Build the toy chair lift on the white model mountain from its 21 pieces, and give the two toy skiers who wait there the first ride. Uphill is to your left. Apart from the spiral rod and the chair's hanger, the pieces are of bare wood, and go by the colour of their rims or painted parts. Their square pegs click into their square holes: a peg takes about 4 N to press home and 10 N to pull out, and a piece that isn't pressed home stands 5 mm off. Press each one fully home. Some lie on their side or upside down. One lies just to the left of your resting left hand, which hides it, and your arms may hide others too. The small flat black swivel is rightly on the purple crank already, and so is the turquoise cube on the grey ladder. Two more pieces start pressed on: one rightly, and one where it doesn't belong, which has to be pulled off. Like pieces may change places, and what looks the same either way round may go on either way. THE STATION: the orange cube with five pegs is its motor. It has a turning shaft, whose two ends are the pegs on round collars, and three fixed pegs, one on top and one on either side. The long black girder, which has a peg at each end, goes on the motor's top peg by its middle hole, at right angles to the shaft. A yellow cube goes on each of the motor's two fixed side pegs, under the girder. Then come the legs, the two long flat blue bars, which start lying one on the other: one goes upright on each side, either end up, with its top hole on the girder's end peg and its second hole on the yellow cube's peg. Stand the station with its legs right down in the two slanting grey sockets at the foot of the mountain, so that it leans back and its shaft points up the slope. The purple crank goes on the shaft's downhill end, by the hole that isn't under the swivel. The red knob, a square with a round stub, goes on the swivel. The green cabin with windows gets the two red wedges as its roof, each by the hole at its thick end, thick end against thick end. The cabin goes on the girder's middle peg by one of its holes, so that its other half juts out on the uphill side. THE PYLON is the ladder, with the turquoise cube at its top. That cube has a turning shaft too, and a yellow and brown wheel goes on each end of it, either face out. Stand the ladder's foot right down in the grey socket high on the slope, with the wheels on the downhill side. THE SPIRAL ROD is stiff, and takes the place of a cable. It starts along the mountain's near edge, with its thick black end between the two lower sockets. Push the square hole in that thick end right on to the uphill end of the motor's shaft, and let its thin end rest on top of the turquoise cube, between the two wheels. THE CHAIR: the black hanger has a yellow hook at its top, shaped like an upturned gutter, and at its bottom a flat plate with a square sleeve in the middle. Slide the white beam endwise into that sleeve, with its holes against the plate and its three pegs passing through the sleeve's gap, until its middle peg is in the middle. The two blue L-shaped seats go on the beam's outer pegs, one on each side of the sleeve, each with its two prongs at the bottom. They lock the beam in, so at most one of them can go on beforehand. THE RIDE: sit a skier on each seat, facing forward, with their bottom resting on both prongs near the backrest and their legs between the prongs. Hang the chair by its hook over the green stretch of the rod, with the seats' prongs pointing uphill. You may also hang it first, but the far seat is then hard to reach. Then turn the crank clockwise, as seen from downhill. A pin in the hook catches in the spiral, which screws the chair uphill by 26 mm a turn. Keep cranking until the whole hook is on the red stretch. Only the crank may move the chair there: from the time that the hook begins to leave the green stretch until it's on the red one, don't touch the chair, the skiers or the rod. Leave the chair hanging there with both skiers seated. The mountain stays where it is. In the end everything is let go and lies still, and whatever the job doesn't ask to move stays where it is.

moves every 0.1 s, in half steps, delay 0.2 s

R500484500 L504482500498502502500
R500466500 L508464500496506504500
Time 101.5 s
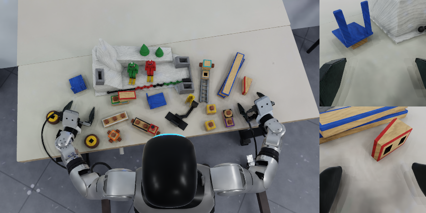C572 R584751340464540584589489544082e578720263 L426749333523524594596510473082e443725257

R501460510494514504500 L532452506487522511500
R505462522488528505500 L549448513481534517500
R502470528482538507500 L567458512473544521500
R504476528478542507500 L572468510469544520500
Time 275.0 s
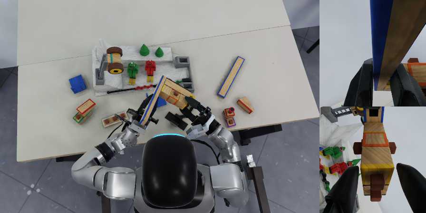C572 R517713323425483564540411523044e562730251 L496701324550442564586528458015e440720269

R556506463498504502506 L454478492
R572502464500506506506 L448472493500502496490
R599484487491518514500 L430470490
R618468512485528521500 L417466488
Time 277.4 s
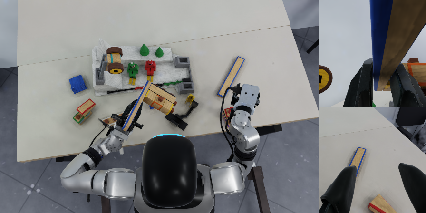C572 R575718340533534588595488470050e564727274 L484702319551441563586528457015e434714263

R474558509473534523500
R455572512470540528500
R443580511468542528500
R445578509471544522500
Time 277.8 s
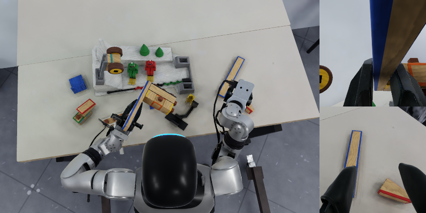C572 R571728341542551575588495453050e553728281 L484702319551441563586528457015e434714263

R445566509477536519500
R448554507481530513500
R470528506490518505500
R488508503496508500500e478494505
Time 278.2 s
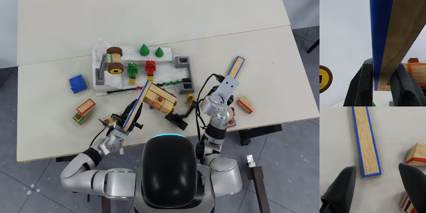C572 R560741342546570554576500435050e540728284 L484702319551441563586528457015e434714263

R500494504e488496503
R502492504
R504490504502500494500
R500490504
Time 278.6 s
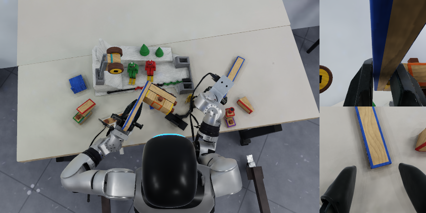C572 R558745342547574549572500430050e536727284 L484702319551441563586528457015e434714263

R498492504
R498494504
hold
hold
